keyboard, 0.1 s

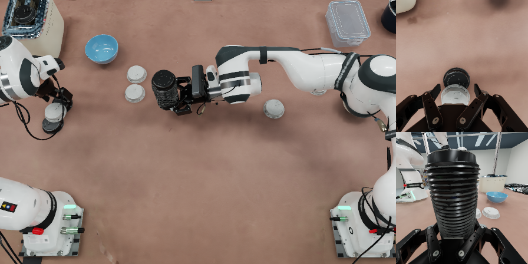R -135 953 507, -97 26 -1, -1 1 100, 84. L -560 1002 519, 2 100 0, 99 -2 -17, 89. Camera 1034, -1 93 36, 100 1 0

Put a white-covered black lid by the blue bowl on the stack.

R> x11 L> f1
